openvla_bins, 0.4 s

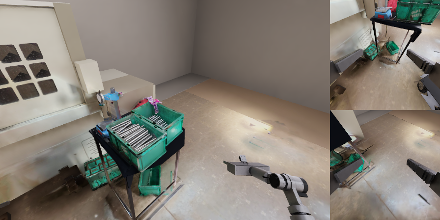R 390 298 810, -2 15 99, 100 3 1, 92. L -616 325 527, 37 5 93, 90 22 -37, 92. Base. Head 0 32. Camera 653, -1 -85 -53

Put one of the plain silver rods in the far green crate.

128 128 128 128 128 128 255 128 128 128 128 128 128 255 144 129 121 128 128
